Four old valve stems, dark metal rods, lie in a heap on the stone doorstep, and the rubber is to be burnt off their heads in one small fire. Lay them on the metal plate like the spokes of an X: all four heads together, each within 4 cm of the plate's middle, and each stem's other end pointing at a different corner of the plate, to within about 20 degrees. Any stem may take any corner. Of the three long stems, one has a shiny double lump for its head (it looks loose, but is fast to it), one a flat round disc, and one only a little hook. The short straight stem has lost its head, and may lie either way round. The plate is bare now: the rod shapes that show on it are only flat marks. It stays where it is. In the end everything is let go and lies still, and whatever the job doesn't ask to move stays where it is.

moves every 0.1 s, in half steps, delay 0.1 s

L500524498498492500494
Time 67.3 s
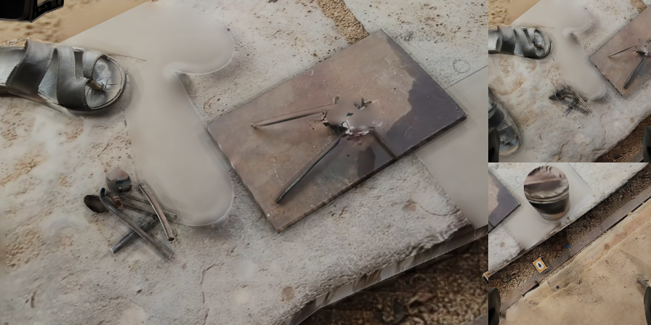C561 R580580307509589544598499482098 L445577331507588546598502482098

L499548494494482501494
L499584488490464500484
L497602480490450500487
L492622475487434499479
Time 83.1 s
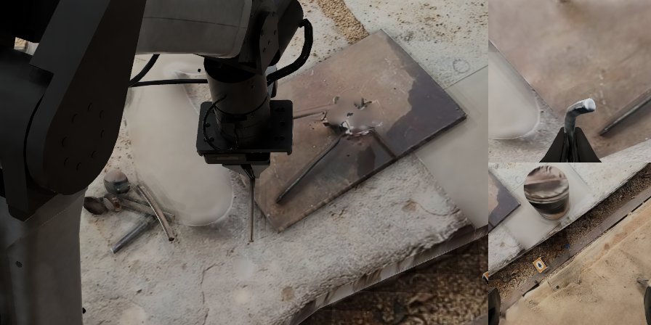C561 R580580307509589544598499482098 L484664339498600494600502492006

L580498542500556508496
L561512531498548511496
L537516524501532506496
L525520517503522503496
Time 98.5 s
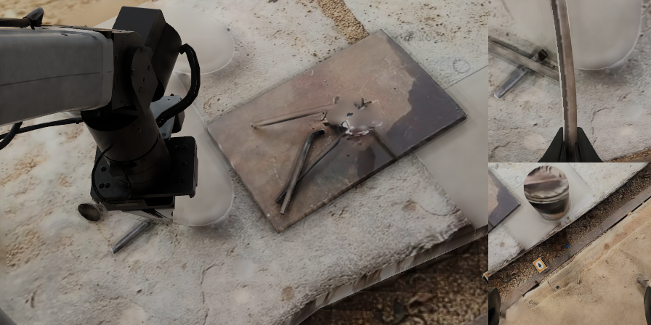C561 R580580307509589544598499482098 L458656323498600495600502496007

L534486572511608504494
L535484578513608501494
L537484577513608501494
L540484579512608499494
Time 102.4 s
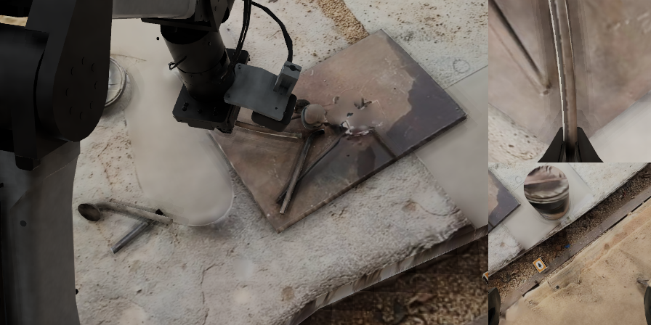C561 R580580307509589544598499482098 L474669356506600500472502404007

L518490514505506497494
L518490514505506497494
L520496516505506495494
L521500518504504493494
L518502516505504495494
L518500516504504493494
L519496518506504492494
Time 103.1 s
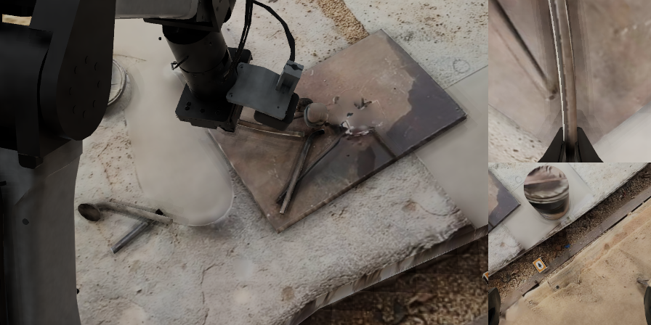C561 R580580307509589544598499482098 L475670357507600501471503404007

L521496520508502492494
L522496522508502492494
L521496518506502492494
L520496516506502490494
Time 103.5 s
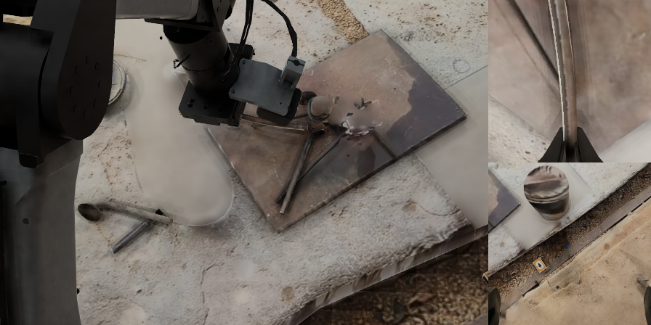C561 R580580307509589544598499482098 L476670359510599504471507404007

L520502514504502493494
L517508510503502495494
L512512507
L513512509
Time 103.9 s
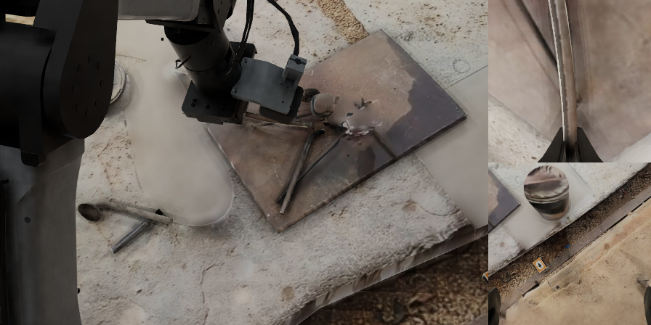C561 R580580307509589544598499482098 L477671360512599505471508405007

L512510505
L511510504500502498494
L500500500500500500494
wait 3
L502500500500500500526
L502500500500500500526
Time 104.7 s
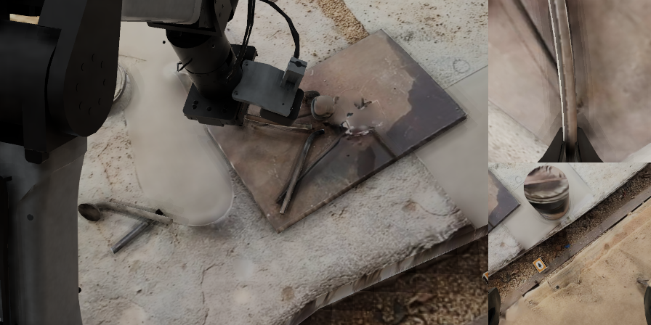C561 R580580307509589544598499482098 L477672361512599505471509405011

L500500498498500500517
L498502492
L497466495500500500500
L496432493
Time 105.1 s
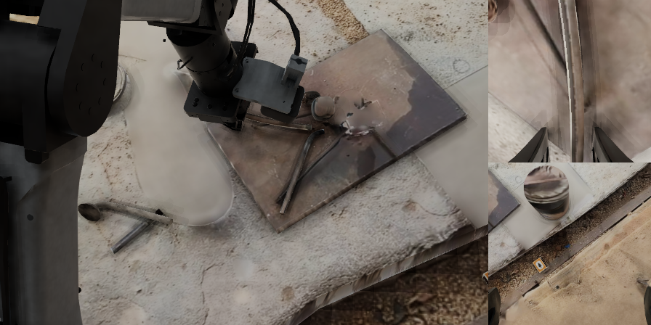C561 R580580307509589544598499482098 L477672361512599506471510405032

L491410490502474500500
L491390506512450499500
L484404502513424501500
L472434484503410503500
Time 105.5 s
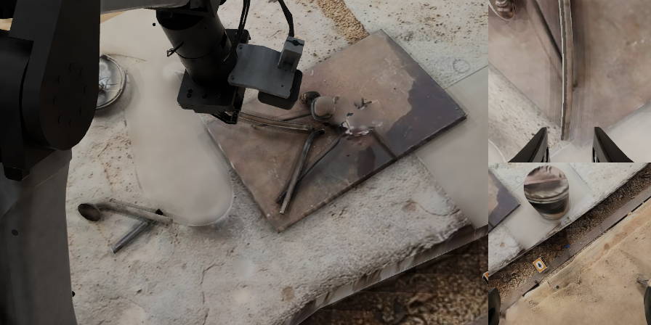C561 R580580307509589544598499482098 L477661360512599507483509402032

L459464467497400505500
L454474462495396505500
L450474463497394505500
L445472466499392504500
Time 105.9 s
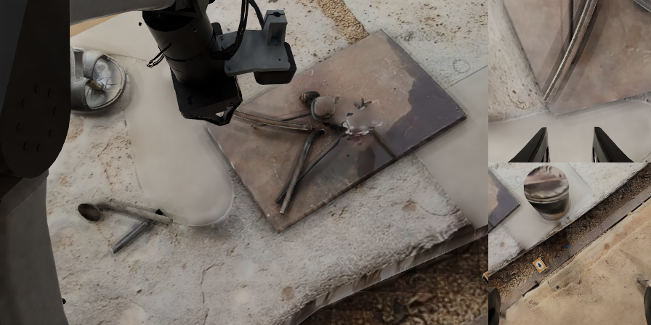C561 R580580307509589544598499482098 L473657355506599508527506404032

L440476465499390504500
L438478464499390504500
L437480462499390502500
L437480462499392502500
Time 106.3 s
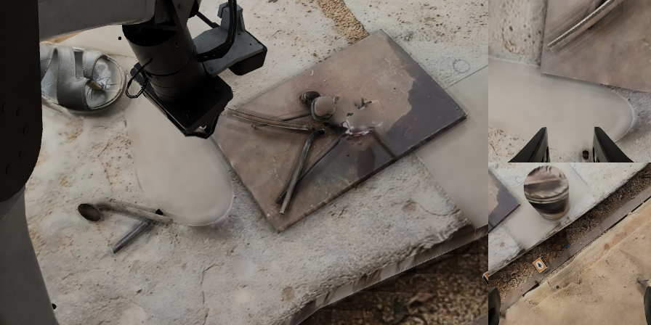C561 R580580307509589544598499482098 L466656349501600507571504429032

L440480463499392502500
L442480463499392504500
L441482461499392504500
L441482459499392504500
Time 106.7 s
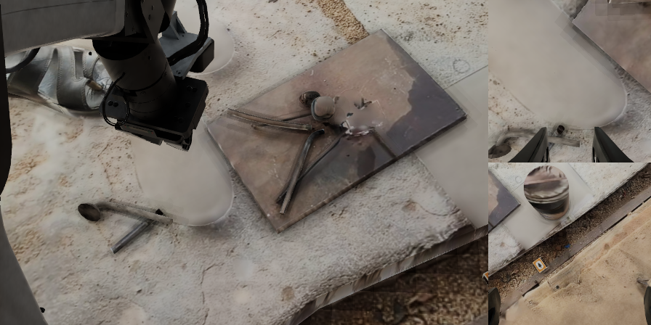C561 R580580307509589544598499482098 L458655343499600503596501473032

L441482459500392502500
L441482459500392502500
L443484460500394502500
L447484459500394502500
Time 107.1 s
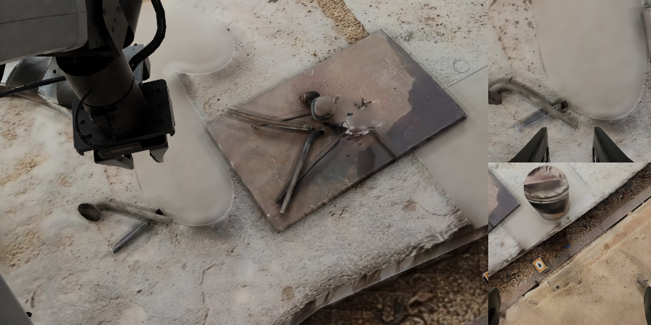C561 R580580307509589544598499482098 L450654337499600500597501524032

L452488462500394502500
L456492463500394500500
L460506469502396500500
L464520472502398500500
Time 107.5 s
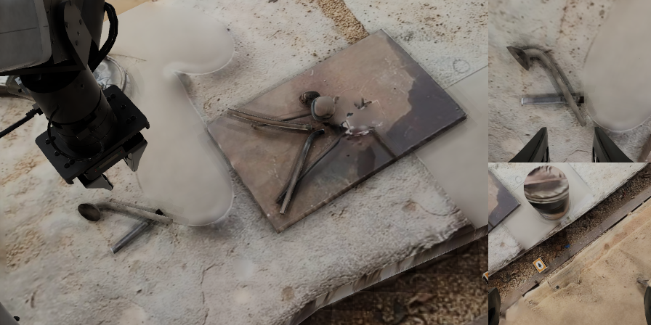C561 R580580307509589544598499482098 L443654332499600497573502568032

L476540485502426500500
L485554495502454501500
L490556494498476500500
L492552483492486502500
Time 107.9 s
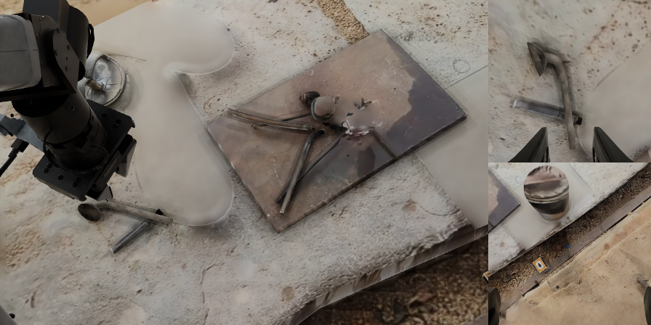C561 R580580307509589544598499482098 L440660332501600501547499588032

L490530486494490501500
L490514486497492503500
L490506486497494503500
L490506486497494503500
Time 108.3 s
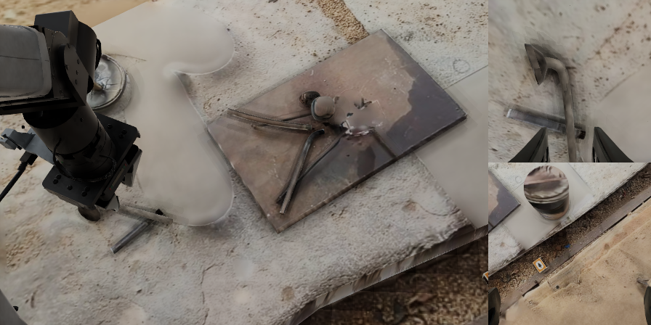C561 R580580307509589544598499482098 L440665331501600499544500590032

L491504488497494503500
L491506488497494503500
L491506488497494503500
L489504488497494503500
L491504488497494503500
L491506488497494503500
L491504488497494503500
L491504488
L491504488
L491504488
L489504488
L491504488
L494504491
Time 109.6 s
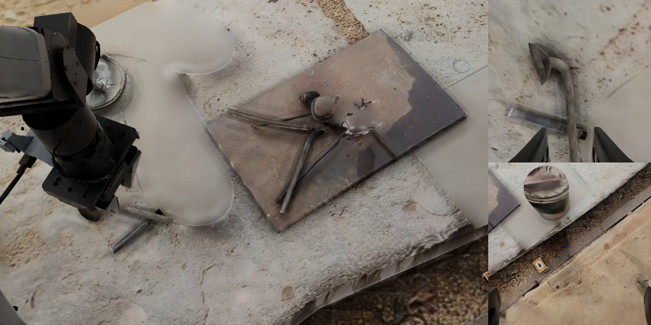C561 R580580307509589544598499482098 L440665331501600499542500591032

L496504493
L496504493
L496504493
L496504493
L496504493
L494502493
L495502497
L495500497
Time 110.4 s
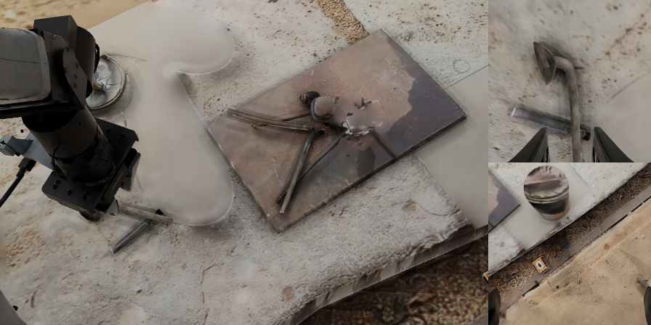C561 R580580307509589544598499482098 L440665330501600498542501591032

L496500499
L496500499
L496506499
L494512499499500504500
L492516500
L492512502499500504500
L493512504
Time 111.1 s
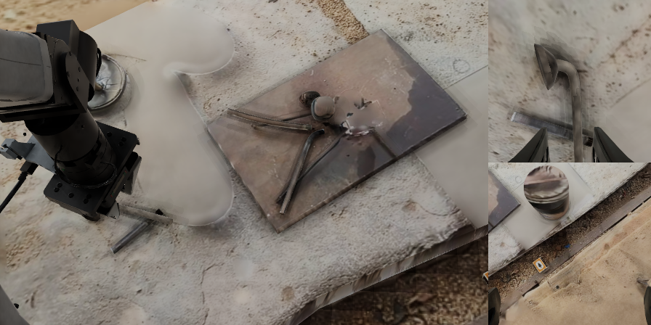C561 R580580307509589544598499482098 L440667330501600497541502591032

L493514506
L493510506
L493510504499500504500
L493512506
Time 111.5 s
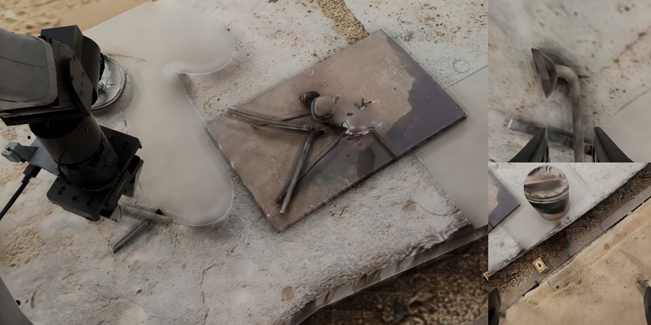C561 R580580307509589544598499482098 L440669330501600496541503591032

L493512506
L494510510
L495512512
L494510508
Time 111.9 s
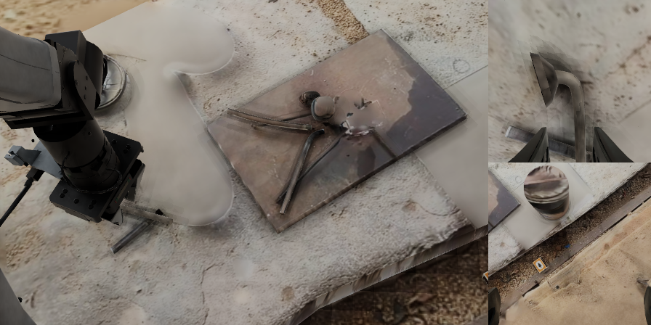C561 R580580307509589544598499482098 L440672330500600495541504591032

L496510507
L494512508
L494514508
L495516505
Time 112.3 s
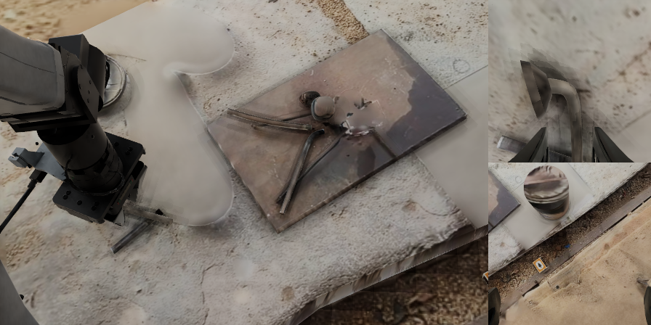C561 R580580307509589544598499482098 L439674330500600496541504591032

L495516505
L493516506
L500500500500500500500
hold
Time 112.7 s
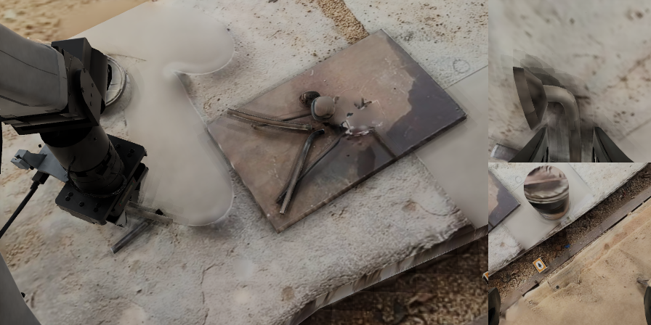C561 R580580307509589544598499482098 L439675331500600496541504591032

L500498500
hold
L500494500
L500494500
L500492502
L500490502
L500488502
L500488502
L500492502
L500496502
L500496502502500500469
L500496502502500500469
L500494502502500500490
L500494502502500500494
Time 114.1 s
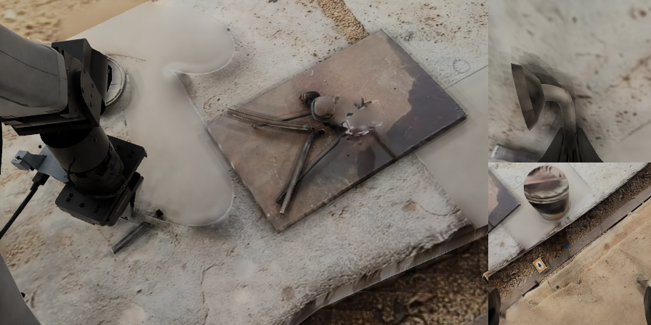C561 R580580307509589544598499482098 L439675330500600495541504591007

L500494502502500500494
L500494502502500500494
L502462501504500501494
L505432503
L540410521511498504494
L575406546519498504494
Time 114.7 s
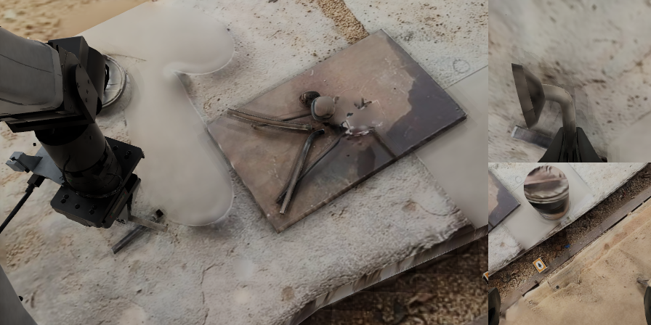C561 R580580307509589544598499482098 L440671327500600492541507591007

L617426569522496505494
L637442580522490507494
L647454580520486507494
L647466572514484507494
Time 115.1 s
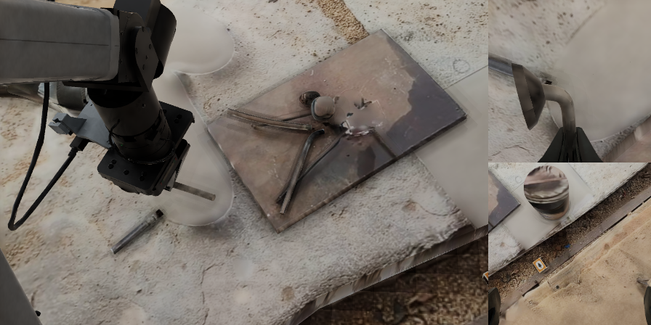C561 R580580307509589544598499482098 L459661335499600499543501590007

L647472565512482507494
L648472567514482507494
L651468571516484506494
L653466570516484506494
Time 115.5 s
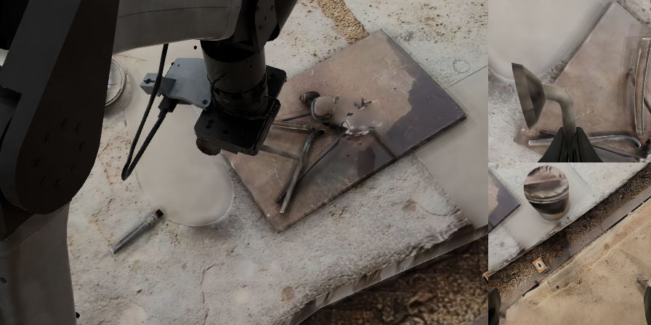C561 R580580307509589544598499482098 L484658343495600502539500592007

L653466570518484506494
L655466570518486506494
L641484563518488506494
L627502558517490504494
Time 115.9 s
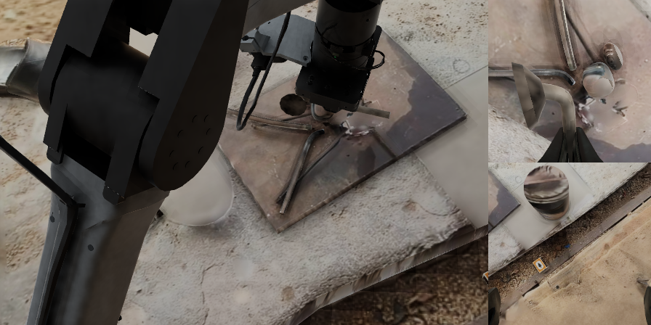C561 R580580307509589544598499482098 L509654353491599505535498594007

L579532539513492503494
L543552527511494502494
L518548516509498502494
L516536515508500500494
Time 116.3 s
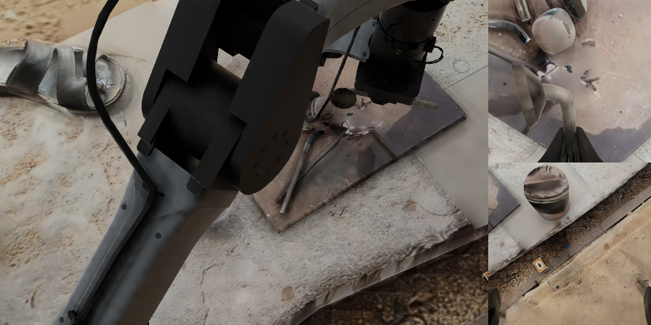C561 R580580307509589544598499482098 L520661358488599508531496595007

L511516510506500501494
L507510502
L506508501
L506506501
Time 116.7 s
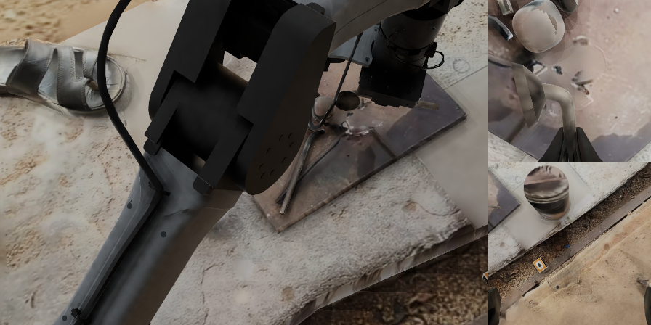C561 R580580307509589544598499482098 L521663359489599510530494595007

L506506501
L506504501
L506504501
L506504501
L504504501
L506504501
L505504503
L504504501
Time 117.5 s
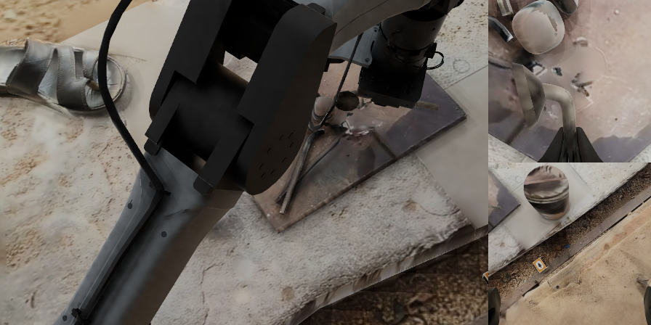C561 R580580307509589544598499482098 L521664359489599510530494595007

L504504501
L505502503
L505502503
L505502503
L506502501
L505502503
L505500503
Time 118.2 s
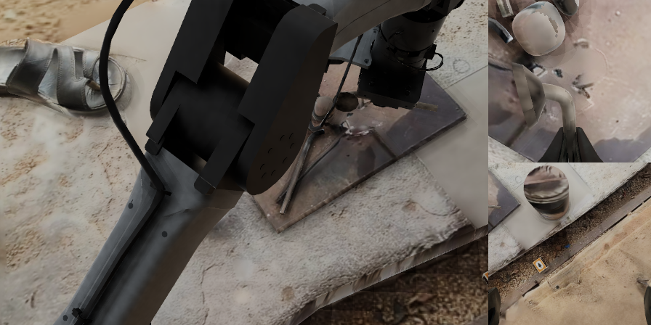C561 R580580307509589544598499482098 L521664359488599510530494595007

L506500501
L507500502
L507500502
L507500502
L507498502
L507498502
L507498502
L507496502
L508504500504504499494
L510508500508504498494
L504514493506504501494
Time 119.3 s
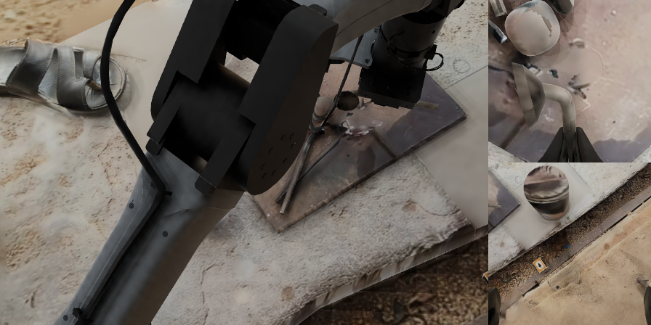C561 R580580307509589544598499482098 L521665360489599512530492595007

L503510485504504501494
L506500490508504498494
L509492494512504497494
L512482497515504494494
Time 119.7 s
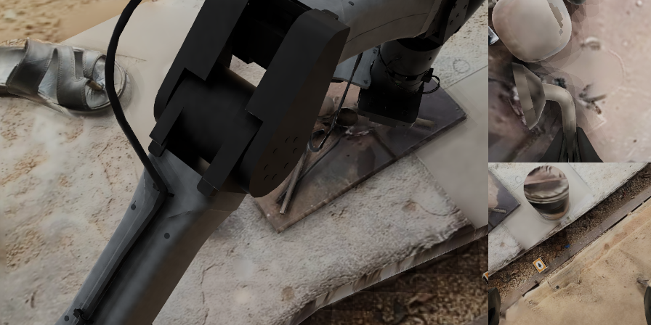C561 R580580307509589544598499482098 L521672359488598513531491595007

L514482497515504494494
L500500500500500500494
L500500500500500500494
L505498503
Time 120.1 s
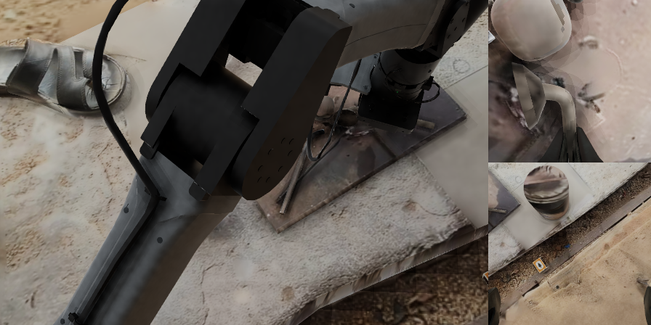C561 R580580307509589544598499482098 L521672359489598518532486594007

L504500499
L504500499
L504498499500500498526
L504498499500500498526
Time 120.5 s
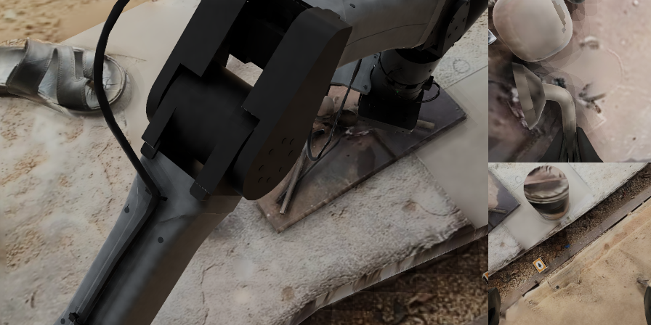C561 R580580307509589544598499482098 L521672359489598519532486594011

L503498495498500499518
L502502489
L503466487495502497500
L505430485497502497500
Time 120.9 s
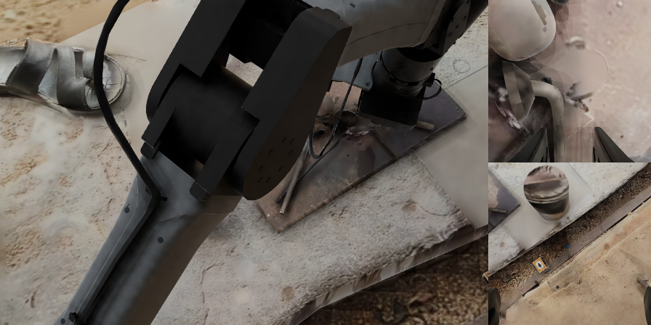C561 R580580307509589544598499482098 L521671360489597521532484593032

L496396476497520497500
L495362481502538491500
L464374470502564491500
L432412459499584494500
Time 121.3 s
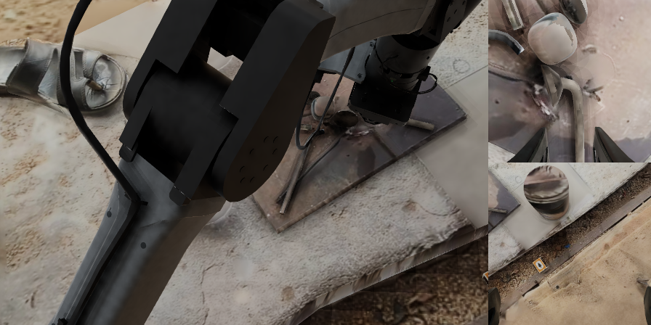C561 R580580307509589544598499481098 L518661356489598519540487591032

L403460449492596502500
L383484450489602507500
L383488448491606506500
L389482448495610503500
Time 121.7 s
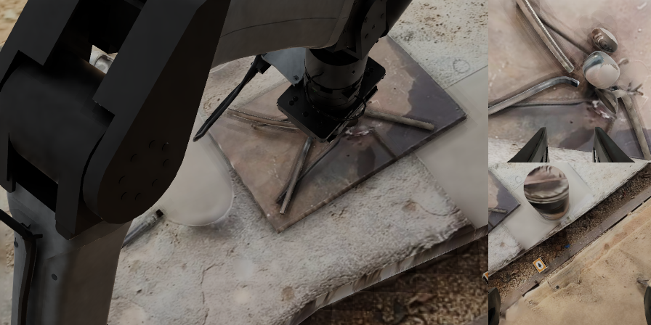C561 R580580307509589544598499481098 L501657347495598518573491568032

L395476449499612502500
L398476451499614502500
L398478451500614502500
L396480453502614500500
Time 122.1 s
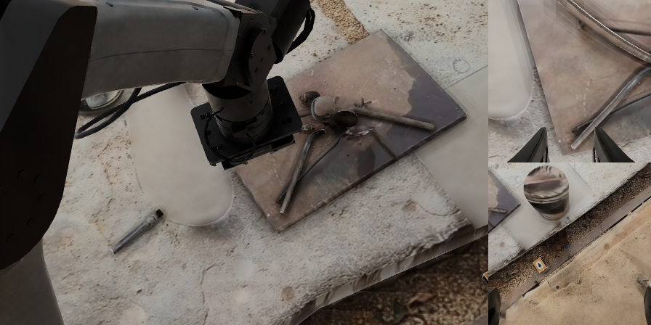C561 R580580307509589544598499481098 L481657338500599514596496526032

L398480452504616499500
L400482452506616499500
L402484453508618498500
L402486453510618498500
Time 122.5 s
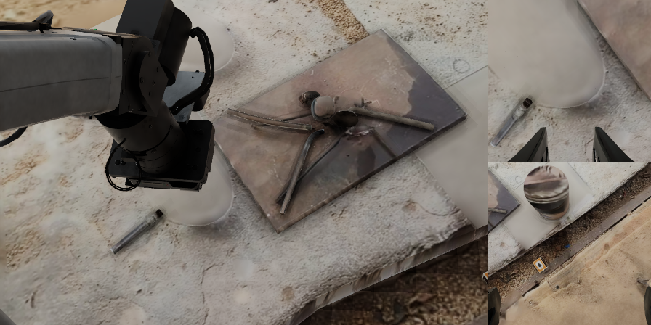C561 R580580307509589544598499481098 L460656330505599510598498479032

L416506460510614498500
L432524467510610498500
L473544482507584496500
L501558498507556494500
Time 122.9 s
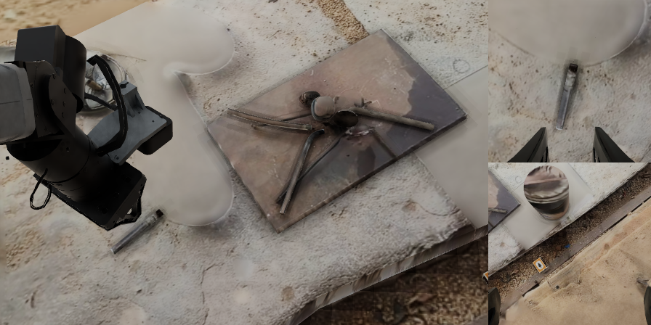C561 R580580307509589544598499481098 L445659325508599509578500437032

L518556498502532493500
L517544494498518492500
L516522496500512492500
L516508496501510494500
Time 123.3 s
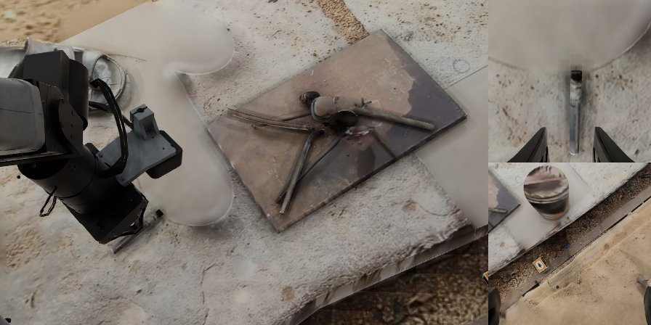C561 R580580307509589544598499481098 L444668325509599509567500426033

L516500496502508493500
L514498497502506493500
L514498497502506493500
L514498497502506493500
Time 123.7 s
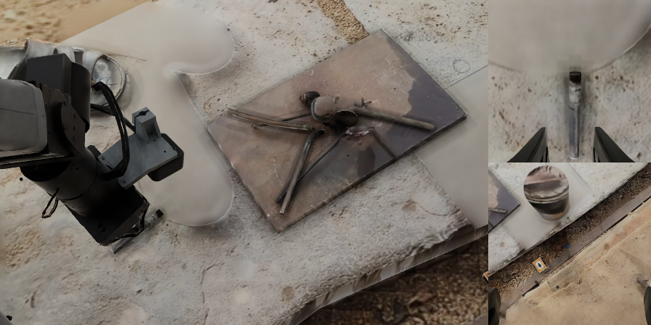C561 R580580307509589544598499481098 L444669325509599509567500426033

L514498497502506493500
L514498497502506493500
L514498497502506493500
L514496499502506493500
L514496499502506493500
L514496499502506493500
L514496499502506493500
L514496499502506493500
L512496499502506493500
L508496500503506495500
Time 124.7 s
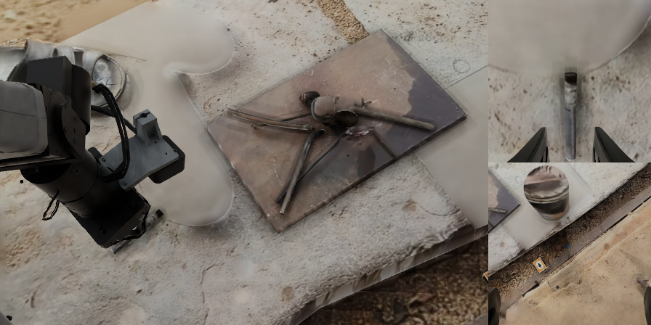C561 R580580307509589544598499481098 L445669324511599508566499425033

L507496502
L503496503
L503494503
L503494503
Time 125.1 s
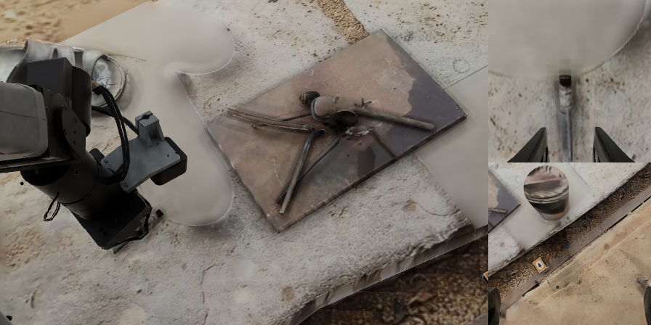C561 R580580307509589544598499481098 L446669324512599508565498424033

L503494503
L501494504
L501494504
L501496504
L501494504
L503500505
L504506509502498501500
L504510509
L504514507
L503518503497494503500
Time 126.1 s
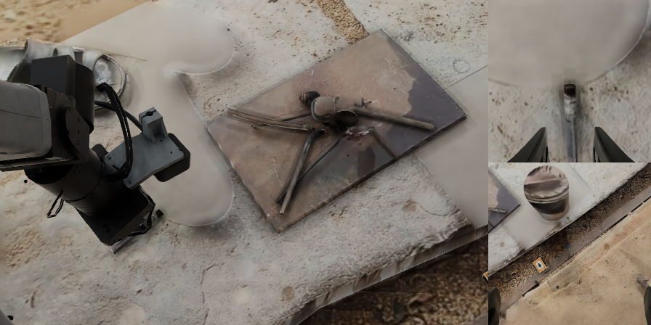C561 R580580307509589544598499481098 L446669326512599511564500423033

L503514505497494503500
L499514506499494502500
L496516507499494502500
L496518507499494504500
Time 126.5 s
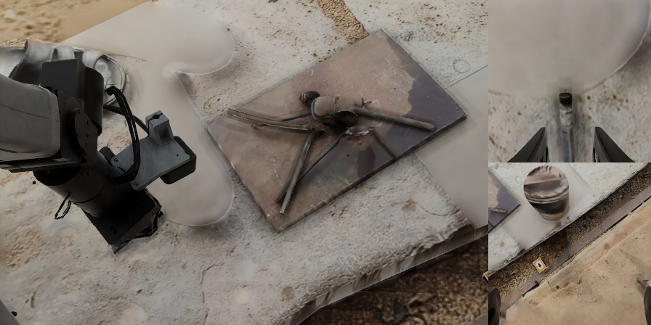C561 R580580307509589544598499481098 L448671326513599510563500423033

L497520505497494503500
L497520503497494503500
L495520505497494503500
L496518501497494503500
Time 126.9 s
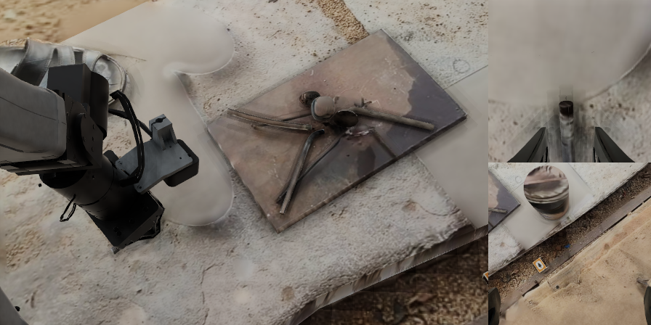C561 R580580307509589544598499481098 L448674326513599510564499423033

L495518497495496503500
L495516495495496503500
L500500500500500500500
hold
L500498498
hold
L500496498
L500494498
L500494498
L500494498500500500468
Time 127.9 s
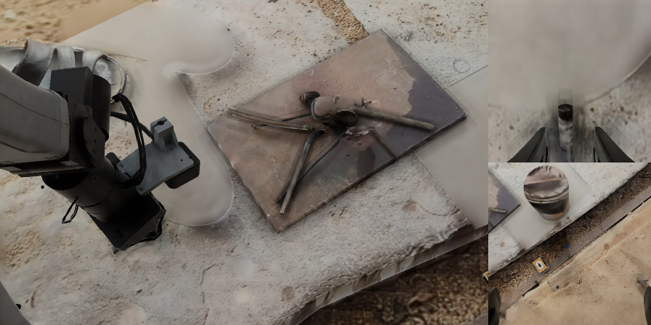C561 R580580307509589544598499481098 L448675326513599509564499423033

L500494498500500500468
L500494498500500500490
L500494498500500500494
L500494500500500500494
